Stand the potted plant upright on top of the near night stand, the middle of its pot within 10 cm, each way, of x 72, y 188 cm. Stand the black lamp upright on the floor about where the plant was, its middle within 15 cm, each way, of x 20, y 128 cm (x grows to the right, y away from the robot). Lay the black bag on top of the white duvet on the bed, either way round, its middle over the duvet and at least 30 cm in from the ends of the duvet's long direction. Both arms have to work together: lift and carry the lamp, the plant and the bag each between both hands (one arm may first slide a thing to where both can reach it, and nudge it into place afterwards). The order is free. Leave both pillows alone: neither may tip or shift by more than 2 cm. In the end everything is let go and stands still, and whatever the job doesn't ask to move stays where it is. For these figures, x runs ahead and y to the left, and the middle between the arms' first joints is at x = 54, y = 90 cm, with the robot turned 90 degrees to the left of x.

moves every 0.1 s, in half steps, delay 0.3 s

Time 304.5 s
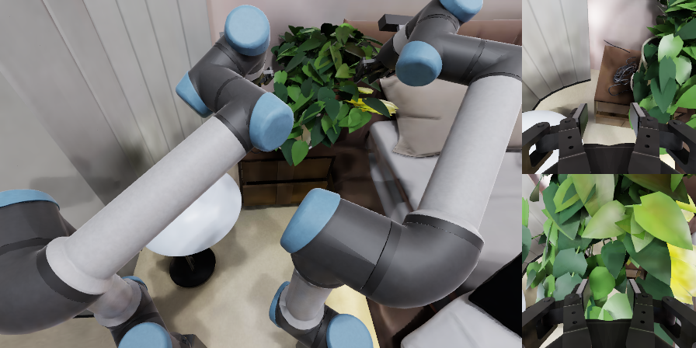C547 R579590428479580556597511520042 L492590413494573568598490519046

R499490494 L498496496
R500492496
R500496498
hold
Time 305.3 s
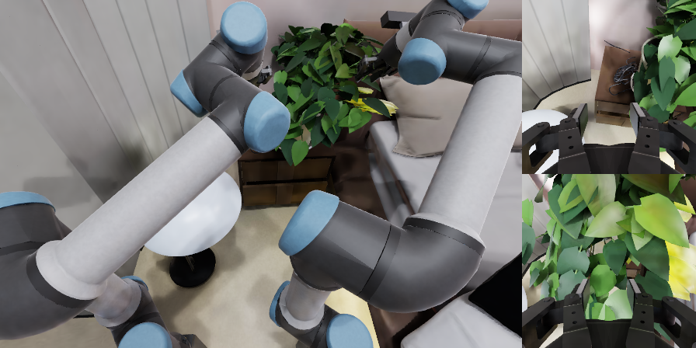C547 R579588426479580556597511520042 L492589412494573568598490519046

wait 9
R501510506
R506528522
R514560543498500502500
R522600568496500504500
R528646594493502507500
R530694614491502507500
R527740626489502509500
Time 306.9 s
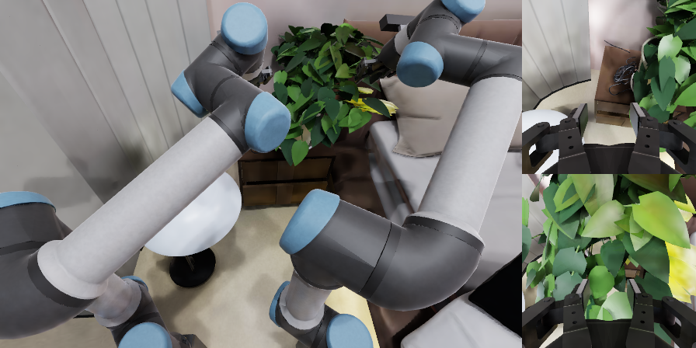C547 R580591429479580556597511520042 L492589412494573568598490519046

R519698599491502507500
R509730600489502507500
R498764595489502507500
R494716575491502507500
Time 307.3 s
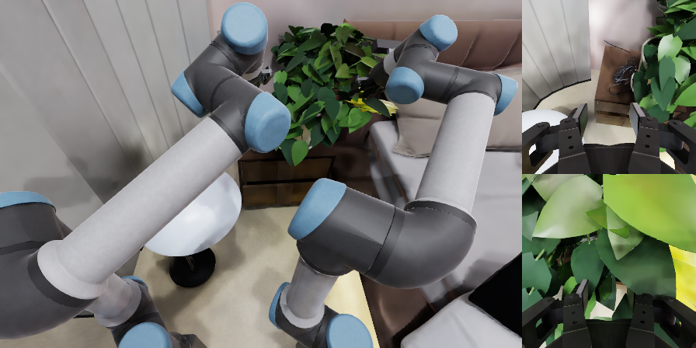C547 R584612441477581554597515519042 L492589412494573568598490519046

R484758572489502507500
R469794561487502507500
R472740543488502505500
R454778530487502507500
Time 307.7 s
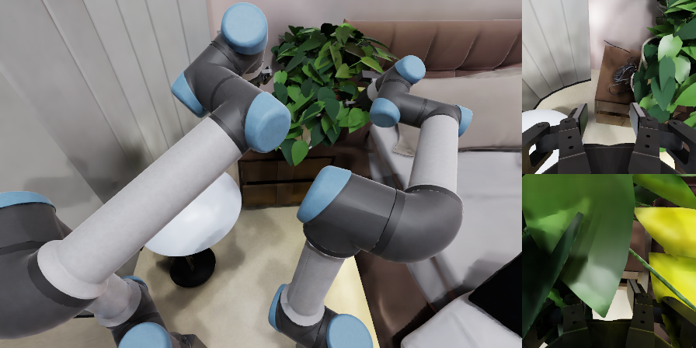C547 R584641453475583550597518518042 L492589412494573568598490519046

R463706515490502505500
R446746503488502505500
R430780484487502507500
R440730483488502505500
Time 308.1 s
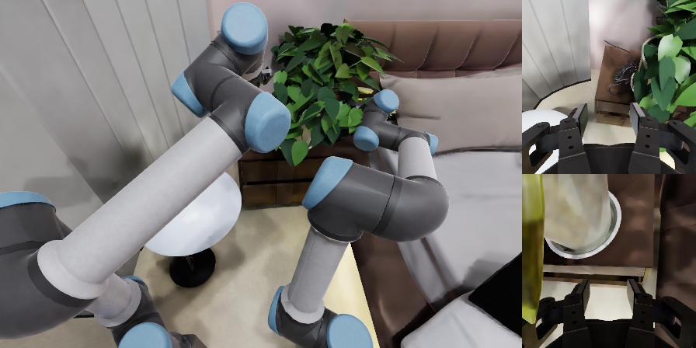C547 R580676459473585545596522516042 L492589412494573568598490519046

R424758462486502505500
R412768439486502505500
R427712444488502505500
R415722425488502505500
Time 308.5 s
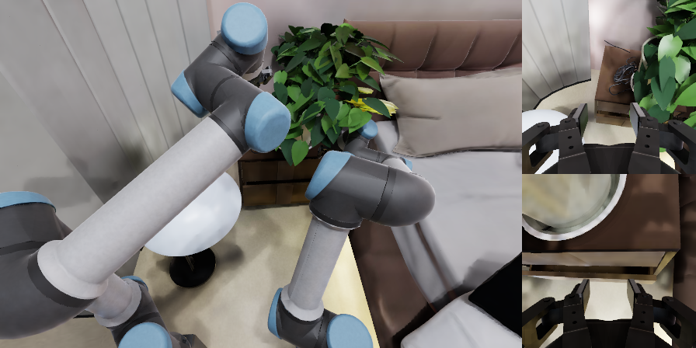C547 R573705458472586541596525514042 L492589412494573568598490519046

R410720407486502505500
R427672422490502503500
R422672408488502503500
R421662400488502503500
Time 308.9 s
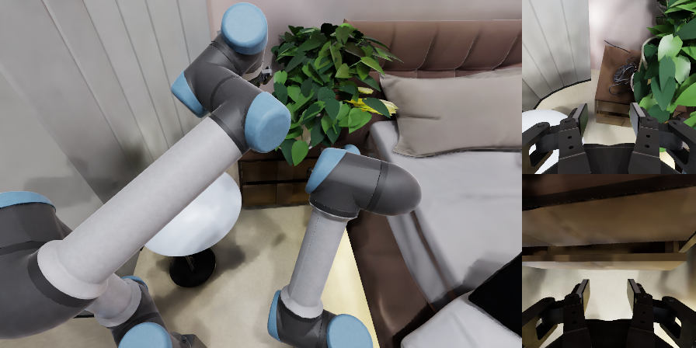C547 R565730452470588538595527512042 L492589412494573568598490519046

R420656393488502503500
R424640392490502503500
R436614405492502503500
R453582426494502503500
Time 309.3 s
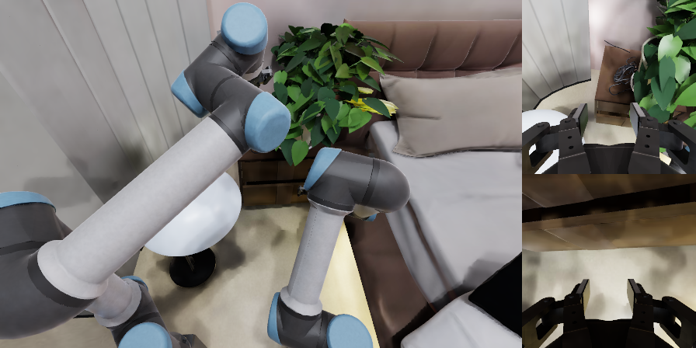C547 R556752441469589534595529510042 L492589412494573568598490519046

R470552452
R481530472
R491516487
R495508494
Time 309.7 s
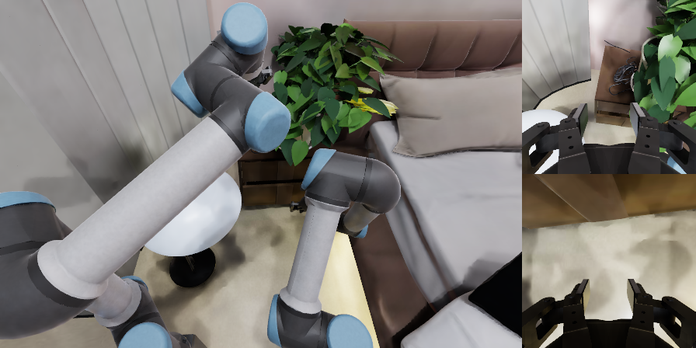C547 R548767429469590531595530508042 L492589412494573568598490519046

R498504498
hold
R500502502
R501504512504500498500
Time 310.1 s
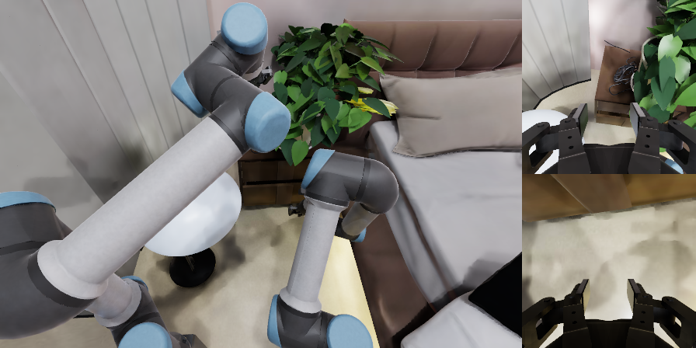C547 R546769427468590530595531507042 L492589412494573568598490519046

R504506526511500493500
R508510545519502490500
R511514561527504488500
R513516577535506485500
R511518585541506482500
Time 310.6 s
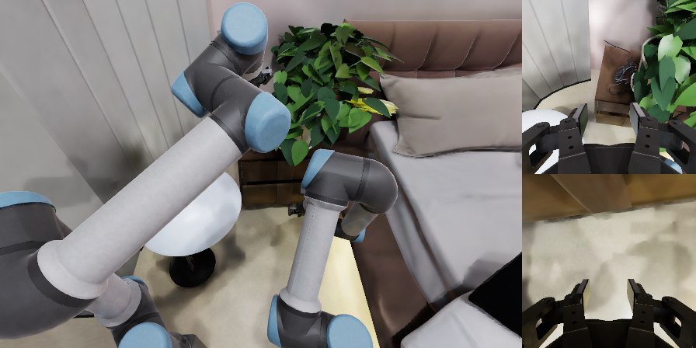C547 R546770428469590531595530508042 L492589412494573568598490519046

R510516591547508482500
R506514592553508481500
R504510588557508481500
R499504580561510483500
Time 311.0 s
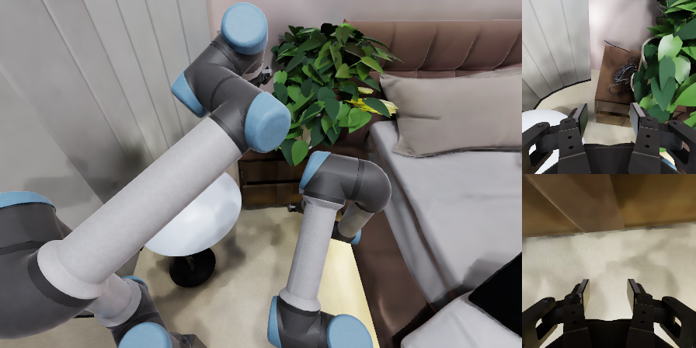C547 R547772436475587543597523509042 L492589412494573568598490519046

R494500571563510482500
R489494557563510484500
R484490542563510486500
R480486526561510489500
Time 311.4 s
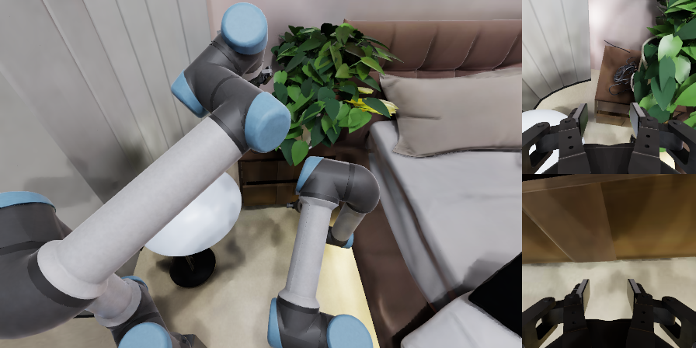C547 R548774446483576563599513510042 L492589412494573568598490519046

R479484512559508491500
R478484498556508493500
R479484490550506496500
R481484484544506496500
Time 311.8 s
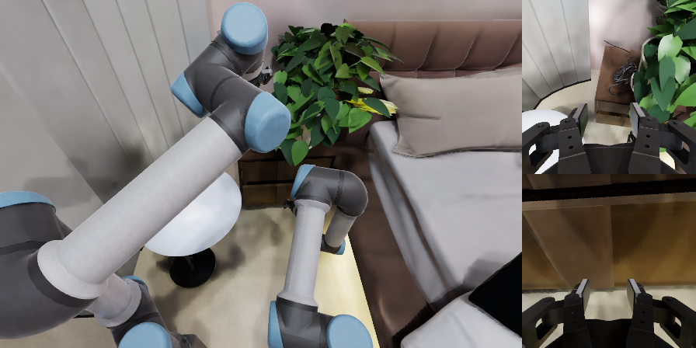C547 R546773452491556583600504508042 L492589412494573568598490519046

R482486483536504499500
R487488487526504498500
R491492491516502499500
R496494496510500499500
